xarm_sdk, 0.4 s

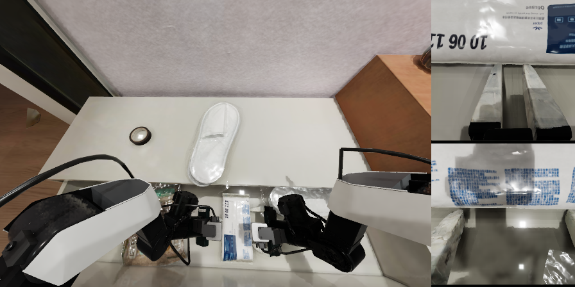R 232 -93 -193, 3 58 -81, 100 -6 0, 101. L 242 34 -191, -4 -72 -69, -100 6 0, 21. Camera 294 30 359, 45 1 -89, -2 -100 -3
right.set_servo_cartesian([232.1, -93.0, -193.0, -179.8, -35.8, 86.7])
right.set_gripper_position(848)
left.set_servo_cartesian([241.8, 33.7, -191.0, -179.7, -46.3, -93.4])
left.set_gripper_position(178)

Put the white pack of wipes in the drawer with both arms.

right.set_servo_cartesian([231.9, -97.4, -184.9, -179.9, -35.6, 86.7])
right.set_gripper_position(850)
left.set_servo_cartesian([241.2, 39.1, -183.7, -180.1, -46.0, -93.1])
left.set_gripper_position(185)
